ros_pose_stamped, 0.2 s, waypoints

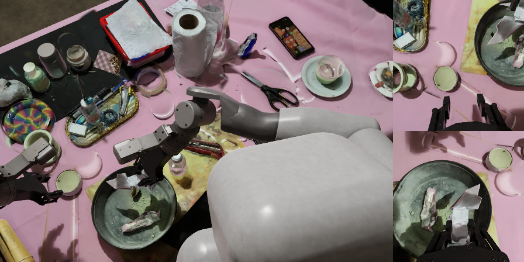R 319 199 125, -19 61 -77, 95 32 1, 24. L 327 407 154, 27 -37 -89, -82 -58 -1, 45. Camera 5 113 1034, 41 -8 -91, -19 -98 0
right_pose: {position: {x: 0.3191, y: 0.1988, z: 0.1249}, orientation: {x: -0.548, y: -0.763, z: -0.204, w: 0.274}}
right_gripper: {position: 0.0245}
left_pose: {position: {x: 0.3274, y: 0.4069, z: 0.1544}, orientation: {x: 0.863, y: -0.447, z: 0.210, w: 0.105}}
left_gripper: {position: 0.0449}

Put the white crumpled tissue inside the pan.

right_pose: {position: {x: 0.3065, y: 0.2073, z: 0.0779}, orientation: {x: -0.536, y: -0.772, z: -0.198, w: 0.278}}
right_gripper: {position: 0.0000}
left_pose: {position: {x: 0.3274, y: 0.4070, z: 0.1543}, orientation: {x: 0.863, y: -0.448, z: 0.210, w: 0.105}}
left_gripper: {position: 0.0463}
